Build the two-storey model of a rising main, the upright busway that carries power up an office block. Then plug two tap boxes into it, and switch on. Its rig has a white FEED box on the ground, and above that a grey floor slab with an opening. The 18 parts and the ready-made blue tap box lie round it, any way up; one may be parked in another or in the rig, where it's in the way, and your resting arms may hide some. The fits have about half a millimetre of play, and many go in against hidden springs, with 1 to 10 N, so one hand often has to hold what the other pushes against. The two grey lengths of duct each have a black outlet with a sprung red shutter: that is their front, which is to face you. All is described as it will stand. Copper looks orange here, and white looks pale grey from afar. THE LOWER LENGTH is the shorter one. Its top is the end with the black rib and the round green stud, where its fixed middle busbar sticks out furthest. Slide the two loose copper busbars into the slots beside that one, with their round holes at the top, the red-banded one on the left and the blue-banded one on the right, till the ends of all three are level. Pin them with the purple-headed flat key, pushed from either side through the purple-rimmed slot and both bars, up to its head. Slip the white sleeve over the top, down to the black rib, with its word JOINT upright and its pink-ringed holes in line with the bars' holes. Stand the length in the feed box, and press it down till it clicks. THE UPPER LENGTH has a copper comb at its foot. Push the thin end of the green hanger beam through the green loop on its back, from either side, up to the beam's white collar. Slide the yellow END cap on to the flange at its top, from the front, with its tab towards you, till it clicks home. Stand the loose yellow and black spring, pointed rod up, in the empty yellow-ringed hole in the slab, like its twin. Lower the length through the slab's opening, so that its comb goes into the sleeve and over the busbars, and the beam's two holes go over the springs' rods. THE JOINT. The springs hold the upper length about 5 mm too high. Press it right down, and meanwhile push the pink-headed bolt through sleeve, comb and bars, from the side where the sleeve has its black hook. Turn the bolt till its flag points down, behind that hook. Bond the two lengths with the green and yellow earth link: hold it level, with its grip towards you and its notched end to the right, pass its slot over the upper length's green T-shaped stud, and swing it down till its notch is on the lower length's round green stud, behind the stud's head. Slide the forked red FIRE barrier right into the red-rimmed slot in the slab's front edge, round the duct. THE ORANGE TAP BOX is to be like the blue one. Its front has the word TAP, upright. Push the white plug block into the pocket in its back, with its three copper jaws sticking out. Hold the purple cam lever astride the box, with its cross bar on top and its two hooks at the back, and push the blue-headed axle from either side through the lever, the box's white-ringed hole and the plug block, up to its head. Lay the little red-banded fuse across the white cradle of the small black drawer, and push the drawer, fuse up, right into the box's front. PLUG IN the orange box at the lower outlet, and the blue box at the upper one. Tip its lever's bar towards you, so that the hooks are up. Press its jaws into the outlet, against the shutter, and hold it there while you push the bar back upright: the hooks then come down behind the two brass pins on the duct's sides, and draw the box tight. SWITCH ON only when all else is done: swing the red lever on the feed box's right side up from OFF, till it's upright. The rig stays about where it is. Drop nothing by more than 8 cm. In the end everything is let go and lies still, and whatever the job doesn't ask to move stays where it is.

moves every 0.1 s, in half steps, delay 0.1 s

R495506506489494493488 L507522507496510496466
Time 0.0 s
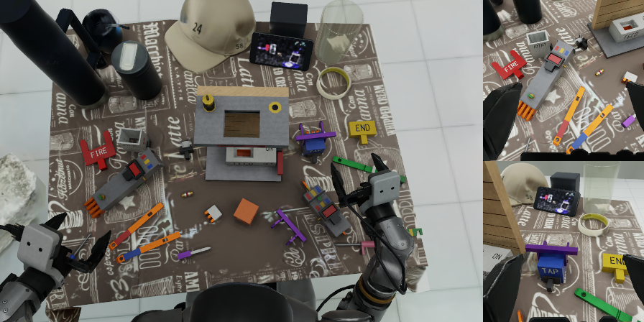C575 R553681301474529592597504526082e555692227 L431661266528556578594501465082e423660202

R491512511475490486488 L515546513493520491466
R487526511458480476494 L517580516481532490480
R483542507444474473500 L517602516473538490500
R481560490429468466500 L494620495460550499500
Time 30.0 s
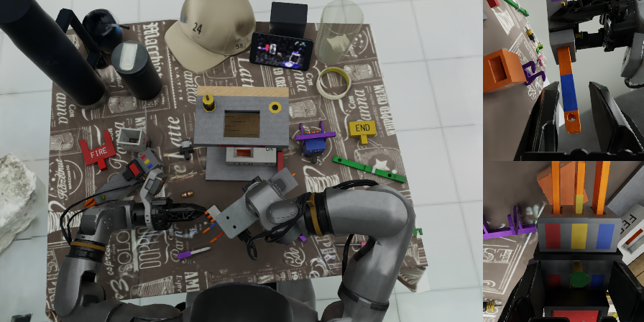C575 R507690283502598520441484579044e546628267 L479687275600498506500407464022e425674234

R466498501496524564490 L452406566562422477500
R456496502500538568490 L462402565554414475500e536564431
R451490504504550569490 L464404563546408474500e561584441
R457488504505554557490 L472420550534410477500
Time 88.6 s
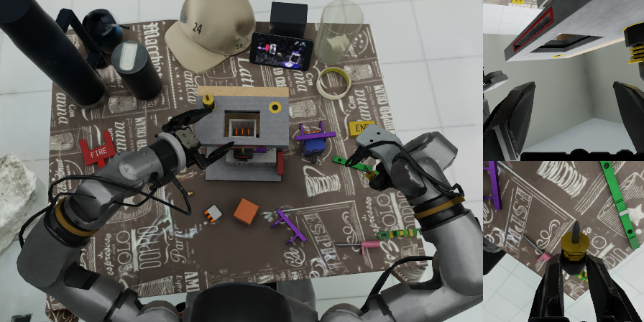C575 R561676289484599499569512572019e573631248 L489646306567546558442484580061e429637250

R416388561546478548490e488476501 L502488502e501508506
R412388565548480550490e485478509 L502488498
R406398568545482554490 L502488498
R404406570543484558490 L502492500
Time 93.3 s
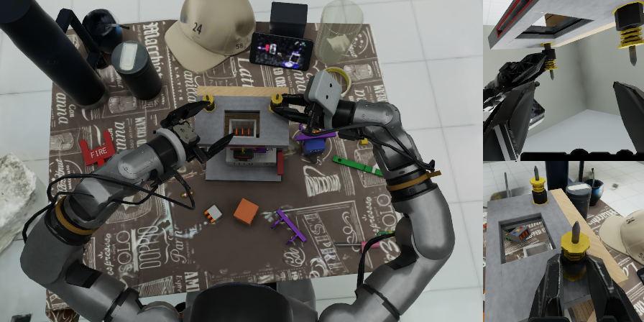C575 R512654320414537534536500593019e567643259 L489644307567542561439484578061e429638251

R500516500
R500514500
R500512500
R500508500
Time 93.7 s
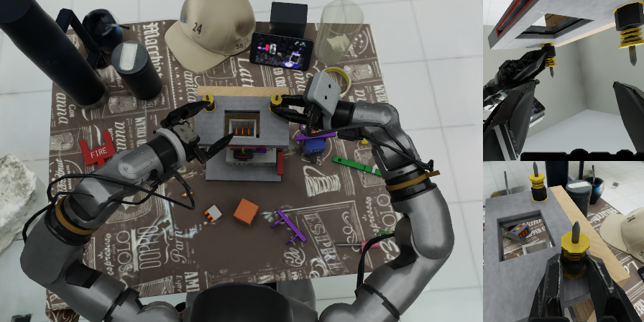C575 R512655320414538533536500593019e567643259 L489644307567542561439484578061e429638251

R500504500
hold
hold
R500500500500500502514 L498488504496494482509
R502498500500500502509 L493478507491488461509
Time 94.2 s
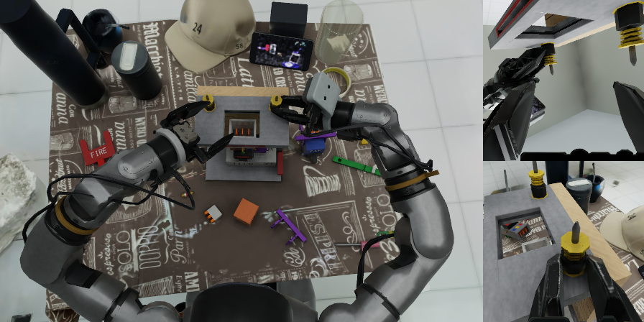C575 R512656320414539533536500593019e567643260 L489644308567542562439484577063e429638251

R500498500500500502506 L477470512485474436505
L463466515484464424500
R514490495 L446474517479454418500
R529484488 L434480520475446416500
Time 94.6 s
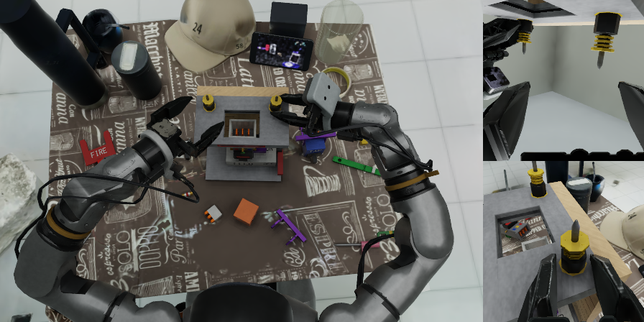C575 R513656320414539533537501593027e567643259 L482643311565526572424516563069e425642245

R545480486499500494521 L420498521467440419500
R552478484495502488521 L412512520463436422500
R573496486489504467511 L406532516456434428500
R597520488482508452500 L402548514452432430500
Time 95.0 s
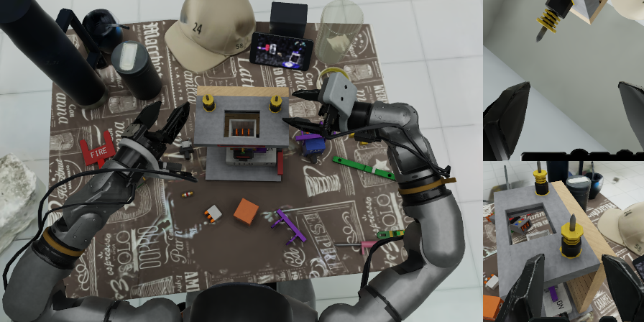C575 R520652317416543533536499593047e569640257 L467645315542518589425561523069e422643237

R615556488477510440500 L399568503446432433500
R626582485474510433500 L400584497441434437500
R624600479474506431500 L405596486435436438500
R622604477476504434500 L412602478433436440500
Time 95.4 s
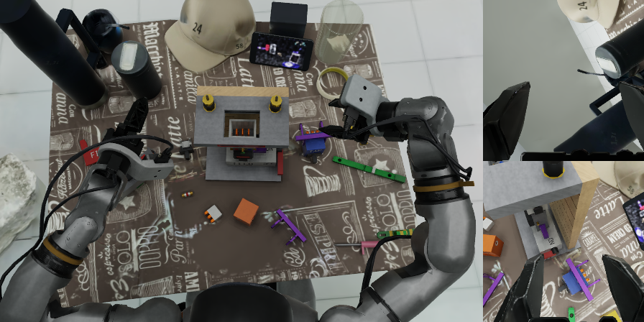C575 R538661314437573528538497592048e569635255 L449656316514538592455585472069e421642234

R617606474475502438500 L417608465431436442500e497518506
R613610472473500439500 L427610458429438442500e497524512
R609610471473500441500 L446596451433442440500
R605612469473498441500 L454582452435444438500
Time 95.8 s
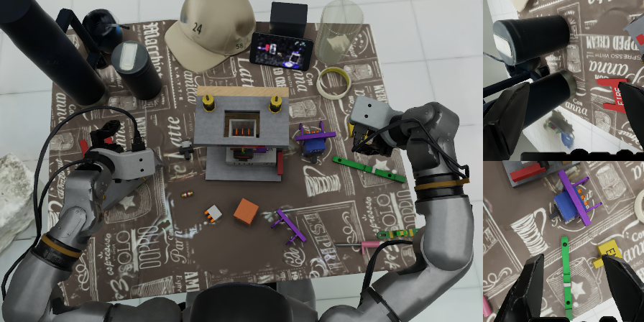C575 R557679310468594516536497593048e569637256 L435677309501573569503569427069e421645235

R601612469473498443500 L467592443431446438500
R597610470475498444500 L477592438429450438500
R582598475478498450500 L493578443439458444500
R574584476482498456500 L500562452448462449500
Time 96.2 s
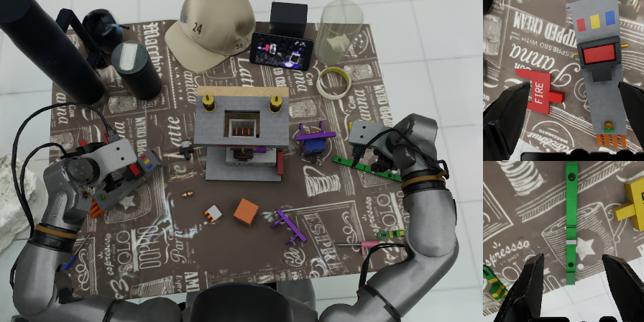C575 R570697305496600500533501594048e568643258 L430691301512591539543531415069e421649239

R552548484488500473500 L502534472469478469500
R533518493495502486500 L501512486485490487500
R520502496499504492500 L502500496
R514502495499502494500 L504500498
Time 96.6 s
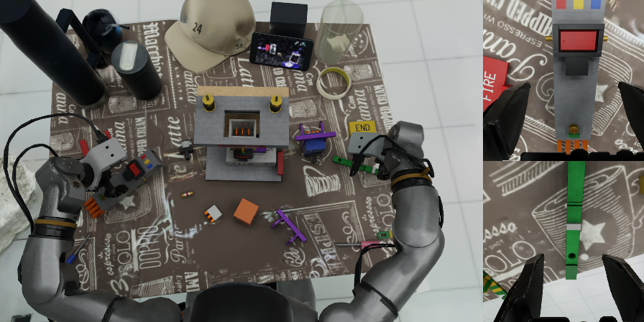C575 R578707303512599493531503595048e565648261 L429699296526594522561501421069e422653242

R512502495
R512502495
R510500495
R506500497
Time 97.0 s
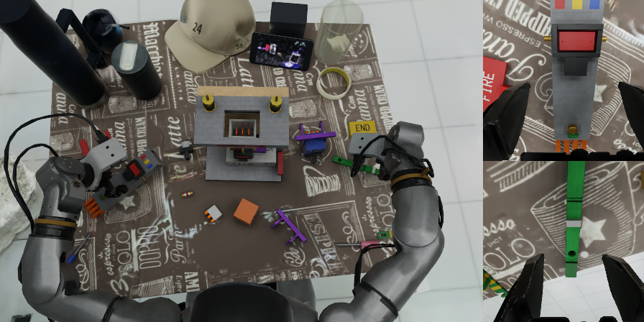C575 R579708303514599493532503595048e565648261 L429699295526594521561501421069e422653242

R504500498
hold
hold
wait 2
R504516500500500500482 L506520505500500500489
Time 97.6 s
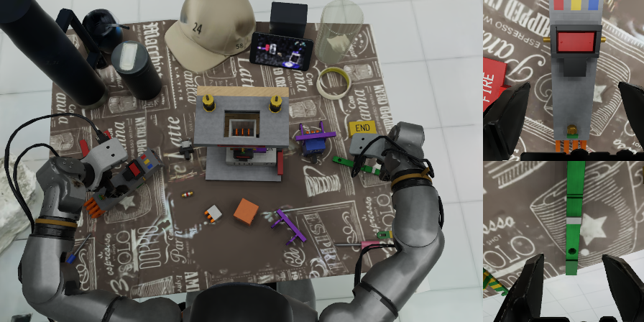C575 R579708302515599492532503595048e565648261 L429699295526594521561501420069e422653242

R506530501500500500482 L511536507500500500489
R506536501502500500490 L513542509500500500494
R500520504 L506526505
R498516504 L504522504
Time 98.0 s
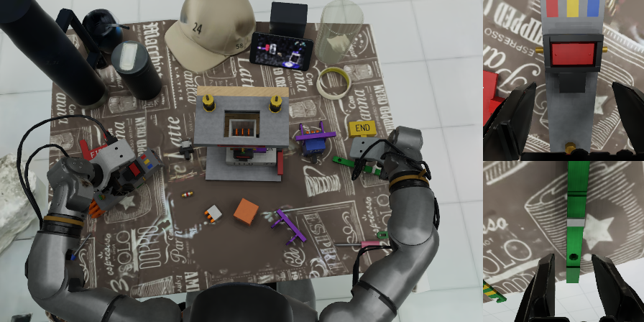C575 R581712301516598492532503595030e565651261 L432704296527594520560500420059e423655243

R496516504 L502524504
R496518504 L504524504
R496514504 L502522502
R494512503 L500518502
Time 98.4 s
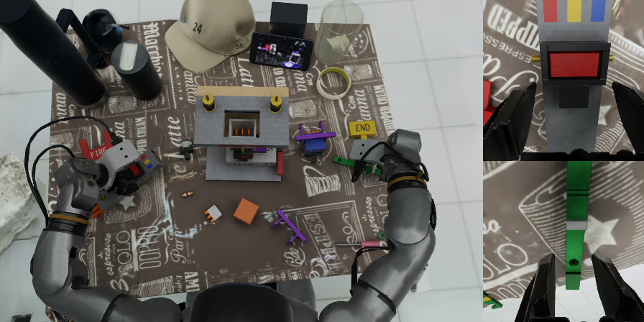C575 R582715301517598492532502595030e564653261 L433708297528594521560500420059e424657244

R494510503 L502516502
R492508503 L500512502
R494508503 L500512500
R494508503 L500514502
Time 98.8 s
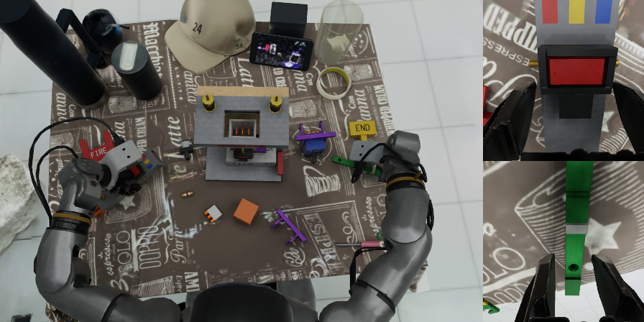C575 R582717301517598492532502595030e564654262 L434710298528594521560500420059e424658245

R494508503 L500514500
R492504503 L498510500
R492502503 L496506500
R490502503502500504471 L496504500500500502460
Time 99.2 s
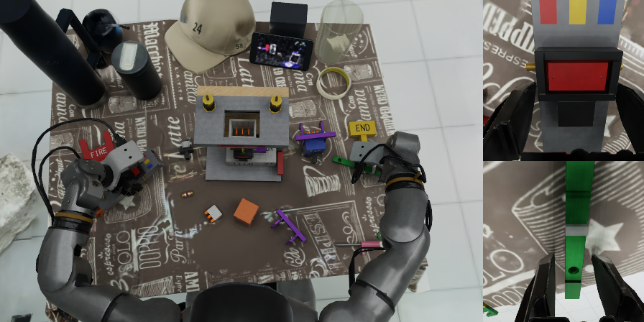C575 R583718301517598492532502595030e563655262 L434711298528594521560500420059e424659245

R492502503502500504471 L496502500500500502460
R490502503500500504486 L498502500500500502460
R492502501500500504487 L498502500500500500460
R494502501500500502487 L498502498500500500460
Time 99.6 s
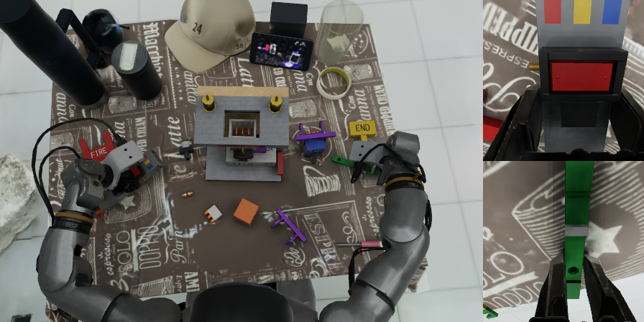C575 R582718302516598492533502595014e563655262 L434711298528594521560500420044e424659245

R496500502500500502487 L498502498500500500460
hold
hold
hold
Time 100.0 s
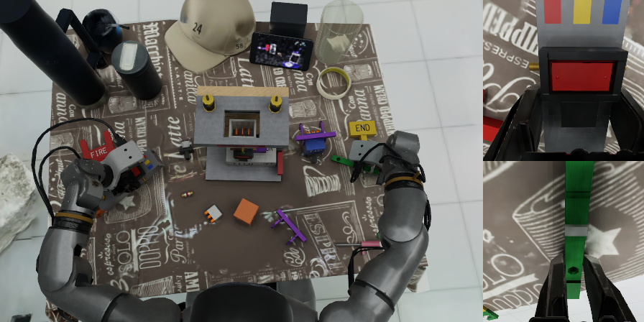C575 R582718302515599493533502594014e563655262 L434711298528594521560500420044e424659245

hold
R498478500 L498486500
R498456500 L500472498
R494454495504512500490 L500460500
R495464490506524501490 L501450506
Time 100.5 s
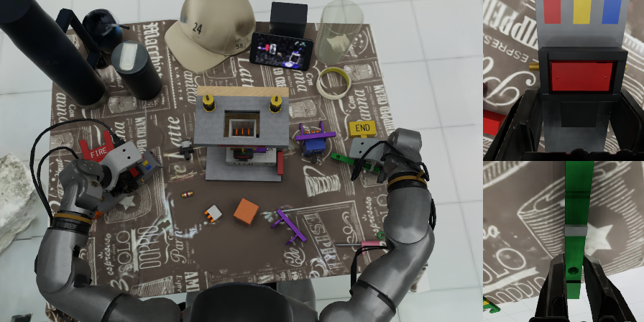C575 R581714302514599494533501595014e564652261 L433710297527594520561500421044e424658245

R486482477504546502490 L503464506
R479490470504560502490 L502480504
R481508466500558500490 L504488504
R487522465496550498490 L501488506
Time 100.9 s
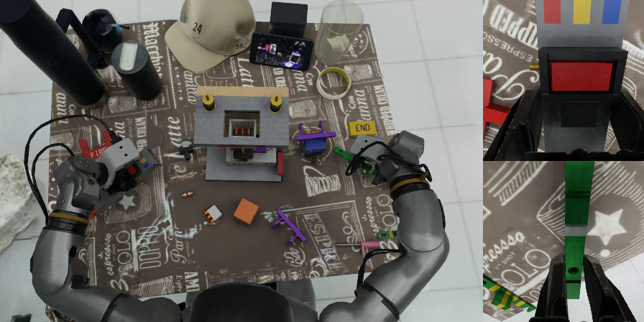C575 R578711298511599491556501583014e567649259 L433706297527594520561499421044e424656245

R494532479496530498490 L501488506
R499532490498514500490 L501488506
R504520500 L501490506
R506510503 L502494504
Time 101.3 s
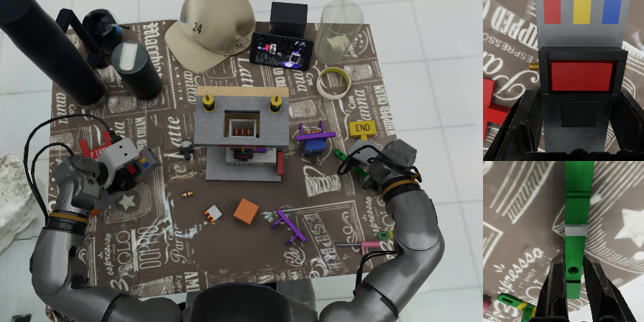C575 R577716294510599487569502572014e567651259 L433705297527594520561499420044e424656245

R502502504 L502496504
hold
R504498502502500498514
R504498500502500498514
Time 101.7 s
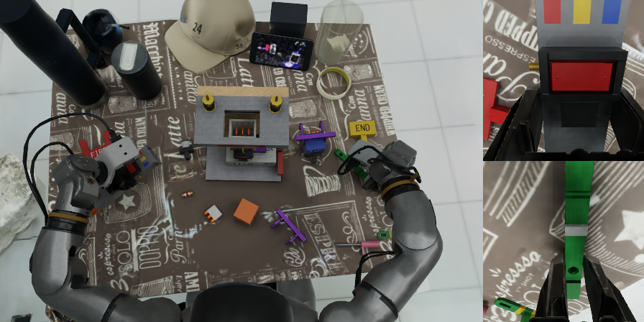C575 R577717294510599487570502572015e567652260 L433705298527594521560500420044e424656245

R502500500500500498510
hold
R504500498
hold
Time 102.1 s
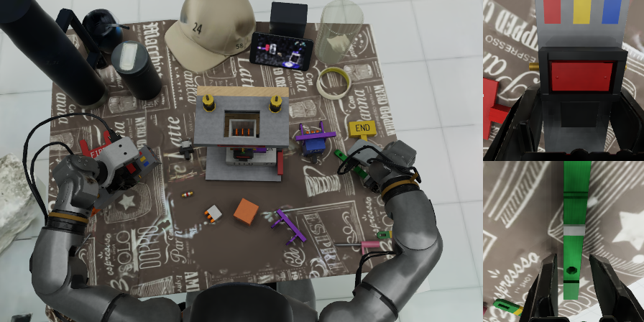C575 R577717294511599488570501572026e567652259 L433705298527594521560500420044e424656245

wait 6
R504500498513500513500
R506500497528500527500
R498498498539498538500
R485494507543496542500
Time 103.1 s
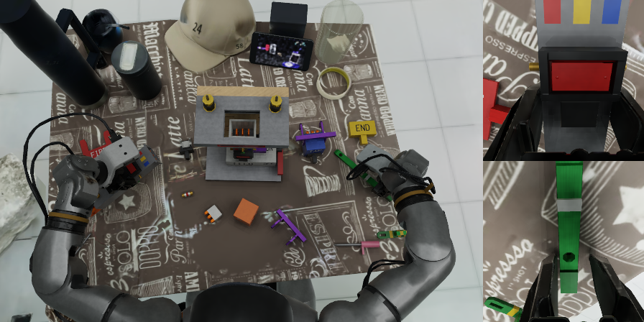C575 R581718292504600496571500570026e572651254 L433705298527594521560500420044e424656245

R483492511543494542500
R485490511543496542500
R487490511545496542500
R491490507545498542500
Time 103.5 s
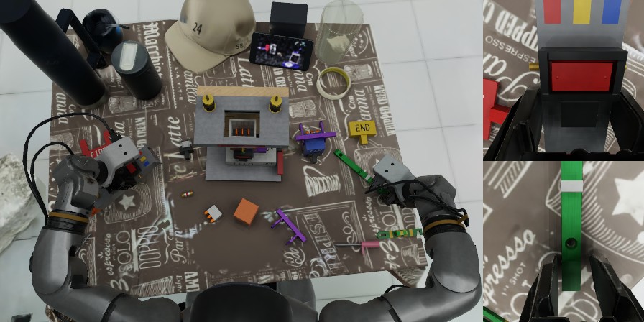C575 R581718291482597519570499572026e578650243 L433705298527594521560500420044e424656245

R491492509530498529500
R491492511517500516500
R495494508505500506474
R500494504504502504474
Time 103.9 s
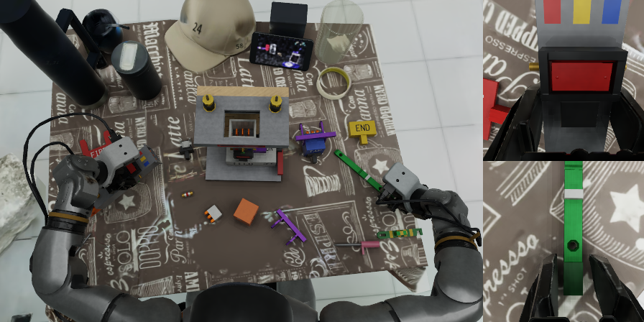C575 R580718291468589532569498573020e580651239 L433705298527594521560500420044e424656245

R502494504502502502487
R500494504502502502487
R500496504502502502487
R502496502
